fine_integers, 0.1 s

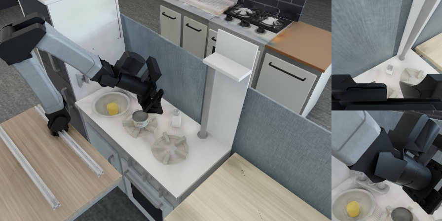R 314 -153 105, 69 -41 -60, -52 -85 -1, 74. Camera -179 -695 796, 50 51 -70, 71 -70 0
31368,-15308,10484,25166,-7127,12666,7400

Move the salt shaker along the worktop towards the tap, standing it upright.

32293,-16869,10794,24838,-8058,12060,7386
